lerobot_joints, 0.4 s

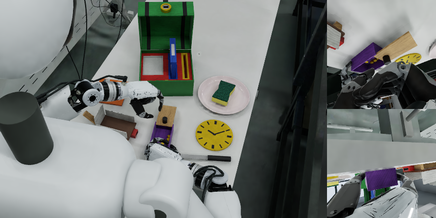R joints 7 -30 14 -101 146 -4 -53, 336 -126 15, 86 30 -42, -27 95 14, 65, tips 10 88 190, 10 178 202, -6 116 148, -24 121 145, -43 126 152. L joints -40 12 -48 -99 -43 13 -39, 419 -96 77, -23 -57 -78, 77 -60 21, 24, tips 37 106 188, 39 162 196, 43 120 148, 60 122 142, 74 130 132. Camera -249 -266 938, 62 13 -77, 21 -98 0
{"right_j1.pos": 7.1, "right_j2.pos": -30.0, "right_j3.pos": 13.8, "right_j4.pos": -100.9, "right_j5.pos": 146.0, "right_j6.pos": -4.1, "right_j7.pos": -52.5, "right_grip.pos": 69, "right_thumb_x.pos": 9.6, "right_thumb_y.pos": 88.0, "right_thumb_z.pos": 190.3, "right_index_x.pos": 9.5, "right_index_y.pos": 177.6, "right_index_z.pos": 201.8, "right_middle_x.pos": -6.4, "right_middle_y.pos": 116.2, "right_middle_z.pos": 148.2, "right_ring_x.pos": -23.9, "right_ring_y.pos": 120.9, "right_ring_z.pos": 145.1, "right_little_x.pos": -42.5, "right_little_y.pos": 125.7, "right_little_z.pos": 151.5, "left_j1.pos": -39.6, "left_j2.pos": 12.4, "left_j3.pos": -47.9, "left_j4.pos": -99.0, "left_j5.pos": -43.3, "left_j6.pos": 13.3, "left_j7.pos": -39.4, "left_grip.pos": 25, "left_thumb_x.pos": 36.5, "left_thumb_y.pos": 105.6, "left_thumb_z.pos": 187.7, "left_index_x.pos": 39.2, "left_index_y.pos": 162.0, "left_index_z.pos": 196.2, "left_middle_x.pos": 43.0, "left_middle_y.pos": 120.0, "left_middle_z.pos": 148.4, "left_ring_x.pos": 60.2, "left_ring_y.pos": 121.6, "left_ring_z.pos": 142.1, "left_little_x.pos": 74.4, "left_little_y.pos": 130.1, "left_little_z.pos": 131.7}

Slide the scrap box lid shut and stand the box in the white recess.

{"right_j1.pos": 7.1, "right_j2.pos": -30.0, "right_j3.pos": 13.8, "right_j4.pos": -100.9, "right_j5.pos": 146.0, "right_j6.pos": -4.1, "right_j7.pos": -52.5, "right_grip.pos": 19, "right_thumb_x.pos": 9.6, "right_thumb_y.pos": 87.9, "right_thumb_z.pos": 190.2, "right_index_x.pos": 9.5, "right_index_y.pos": 177.5, "right_index_z.pos": 201.8, "right_middle_x.pos": -6.4, "right_middle_y.pos": 116.2, "right_middle_z.pos": 148.2, "right_ring_x.pos": -23.9, "right_ring_y.pos": 120.9, "right_ring_z.pos": 145.0, "right_little_x.pos": -42.5, "right_little_y.pos": 125.7, "right_little_z.pos": 151.5, "left_j1.pos": -41.4, "left_j2.pos": 8.6, "left_j3.pos": -48.7, "left_j4.pos": -92.8, "left_j5.pos": -41.9, "left_j6.pos": 11.9, "left_j7.pos": -38.8, "left_grip.pos": 32, "left_thumb_x.pos": 36.5, "left_thumb_y.pos": 106.1, "left_thumb_z.pos": 187.6, "left_index_x.pos": 39.2, "left_index_y.pos": 161.5, "left_index_z.pos": 196.0, "left_middle_x.pos": 43.0, "left_middle_y.pos": 120.0, "left_middle_z.pos": 148.4, "left_ring_x.pos": 60.2, "left_ring_y.pos": 121.6, "left_ring_z.pos": 142.1, "left_little_x.pos": 74.4, "left_little_y.pos": 130.1, "left_little_z.pos": 131.7}
